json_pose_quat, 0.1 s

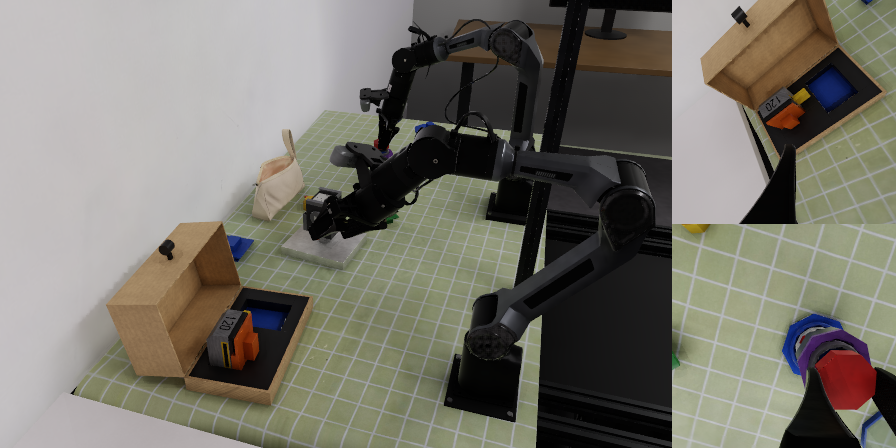R 346 -361 118, 23 6 -97, 25 -97 0, 40. L 257 307 254, 72 -2 -69, -39 -84 -39, 69. Camera 0 1059 745, 27 -81 -52, -95 -32 0
{"right": {"position": [0.346, -0.361, 0.118], "rotation": [0.016, -0.985, -0.127, -0.119], "gripper": 0.040}, "left": {"position": [0.257, 0.307, 0.254], "rotation": [0.103, -0.879, 0.268, -0.380], "gripper": 0.069}}

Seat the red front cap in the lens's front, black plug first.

{"right": {"position": [0.347, -0.361, 0.114], "rotation": [0.017, -0.985, -0.126, -0.119], "gripper": 0.000}}
